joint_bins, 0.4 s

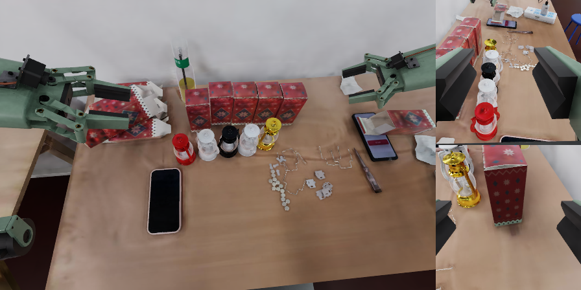R joints 130 -73 -66 -68 72 105 -69, 544 -230 158, 10 87 -49, 99 -13 -3, 73. L joints 54 74 -107 -116 -88 101 18, 393 247 296, 9 -91 -40, -99 -14 9, 44. Camera 201 106 551, 43 -2 -90, -3 -100 0

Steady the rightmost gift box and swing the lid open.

140 122 126 168 135 123 93 247 121 140 125 145 116 128 160 154
